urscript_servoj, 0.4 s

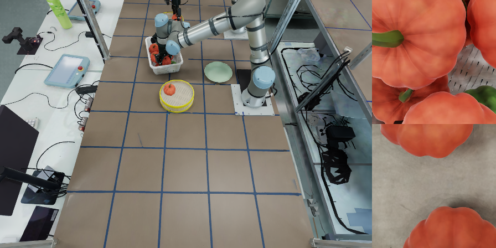R joints 67 -75 115 -127 -84 -46, 520 -415 56, -1 12 -99, 38 -92 -11, 89. L joints -101 -116 -97 -58 89 40, 578 121 74, -1 -2 -100, -78 -62 2, 70. Camera 460 1128 1017, -2 -49 -87, -100 -1 3
servoj([1.1736, -1.3074, 2.0001, -2.2188, -1.4584, -0.7996]) # right
rq_move(2) # right
servoj([-1.7643, -2.0235, -1.6870, -1.0056, 1.5609, 0.7066]) # left
rq_move(54) # left

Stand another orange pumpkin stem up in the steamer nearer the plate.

servoj([1.2535, -1.4376, 1.8925, -2.0047, -1.4562, -0.7130]) # right
rq_move(1) # right
servoj([-1.7133, -1.8797, -1.6857, -1.1466, 1.5664, 0.7325]) # left
rq_move(127) # left
